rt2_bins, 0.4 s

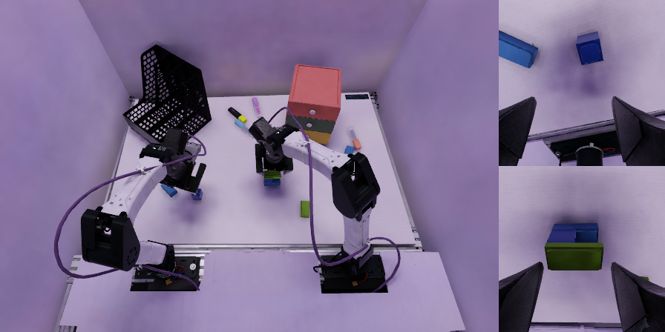R 318 -58 84, 33 0 -95, 4 -100 1, 74. L 243 251 111, 28 -6 -96, -31 -95 -3, 82. Camera -185 8 952, 52 2 -86, 0 -100 -2

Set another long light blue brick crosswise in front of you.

0 118 125 149 128 128 130 26 138 165 118 127 128 93 1
